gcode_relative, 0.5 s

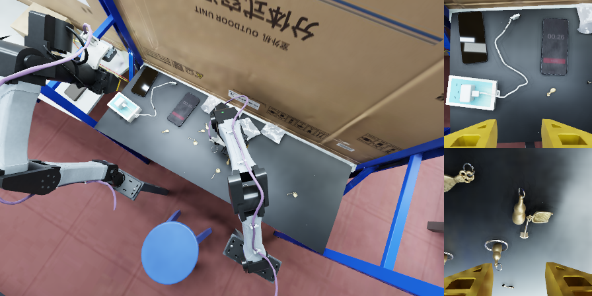R 329 -91 59, -1 -43 -90, 100 -5 2, 31. L 275 350 322, 49 -2 -87, -3 -100 0, 26. Camera 108 -114 847, 25 12 -96, 47 -88 1

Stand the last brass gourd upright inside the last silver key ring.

T1 G91 G1 X0.7 Y2.5 Z-14.9 A-1.8 B0.0 C0.4 S32.5
T2 G91 G1 X0.0 Y0.0 Z0.0 A0.0 B0.0 C0.0 S25.9
